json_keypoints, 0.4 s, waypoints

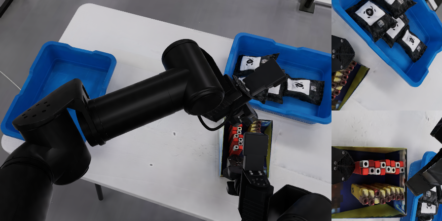R 429 -12 41, 59 16 -79, 26 -97 0, 0. L 538 -19 106, 37 -40 -84, -74 -67 0, 0. Camera 126 82 874, 42 14 -90, 31 -95 0
{"right": {"points": [357.9, -31.7, 135.7, 426.1, -2.7, 40.8, 431.3, -22.0, 40.8]}, "left": {"points": [493.9, 29.6, 206.7, 530.7, -25.3, 106.0, 545.5, -11.8, 106.1]}}

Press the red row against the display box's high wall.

{"right": {"points": [344.6, -35.9, 148.1, 413.1, -6.9, 53.4, 418.2, -26.2, 53.3]}, "left": {"points": [484.2, 38.7, 223.3, 518.9, -15.0, 121.2, 533.7, -1.6, 121.1]}}
